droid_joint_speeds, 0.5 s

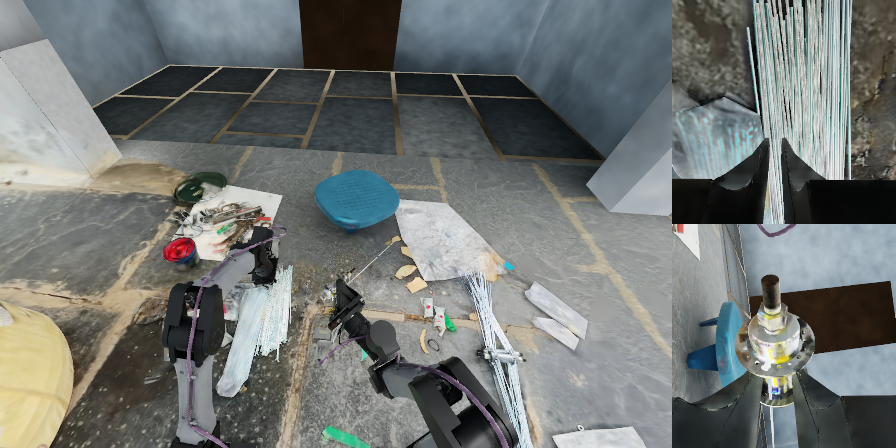R joints 28 89 22 76 -16 -86, 357 -43 225, 70 70 14, -8 -11 99, 22. L joints -6 124 98 -43 0 -4, 465 195 53, 35 -3 -94, -4 -100 2, 8. Camera -44 -53 876, 70 2 -71, 3 -100 0

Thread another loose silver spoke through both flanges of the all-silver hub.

[0.01, 0.00, 0.00, -0.01, 0.01, 0.00, 1.00, 0.00, 0.00, 0.00, -0.01, 0.00, 0.00, 0.91]
